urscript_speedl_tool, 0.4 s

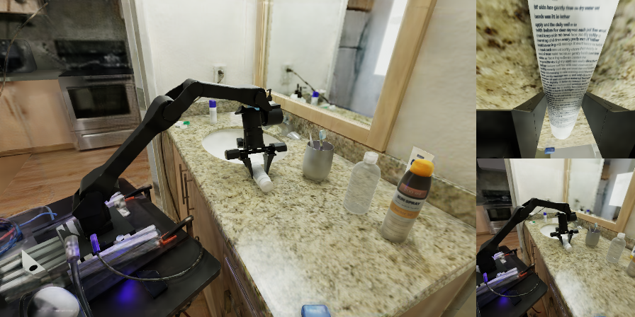R 70 373 623, 15 92 -35, 97 -7 22, 36. Camera 392, 1 46 89, 100 -2 0

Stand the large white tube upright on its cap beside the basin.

speedl(in_tool([-0.016, 0.003, -0.043, -0.17, 0.16, 0.26]), a=5)
rq_move(255)
